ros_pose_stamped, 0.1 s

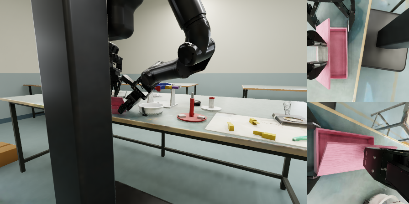R 189 103 7, -12 66 -74, 98 17 -1, 78. L 188 175 97, -18 -3 -98, -17 99 0, 28. Camera -479 -451 212, 87 47 -18, 47 -88 0
right_pose: {position: {x: 0.1892, y: 0.1029, z: 0.0070}, orientation: {x: -0.600, y: -0.714, z: -0.230, w: 0.278}}
right_gripper: {position: 0.0780}
left_pose: {position: {x: 0.1875, y: 0.1752, z: 0.0971}, orientation: {x: 0.086, y: -0.992, z: 0.006, w: 0.092}}
left_gripper: {position: 0.0280}

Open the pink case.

right_pose: {position: {x: 0.1898, y: 0.1018, z: 0.0062}, orientation: {x: -0.600, y: -0.714, z: -0.229, w: 0.277}}
right_gripper: {position: 0.0371}
left_pose: {position: {x: 0.2136, y: 0.1794, z: 0.0995}, orientation: {x: 0.084, y: -0.983, z: 0.014, w: 0.165}}
left_gripper: {position: 0.0233}
